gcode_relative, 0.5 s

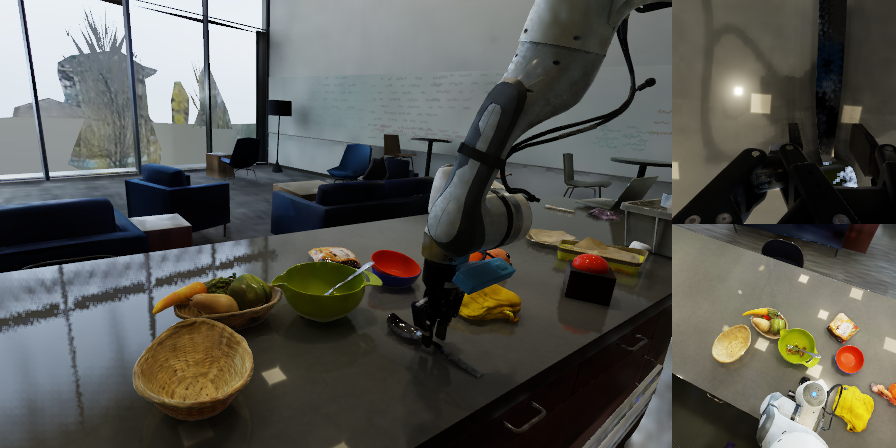R 392 10 25, 0 0 -100, -1 100 0, 41. Camera -24 608 446, 75 -60 -27, -61 -79 5

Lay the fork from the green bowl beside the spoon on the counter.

G91 G1 X64.7 Y27.7 Z71.2 A-4.5 B10.6 C28.8 S41.8
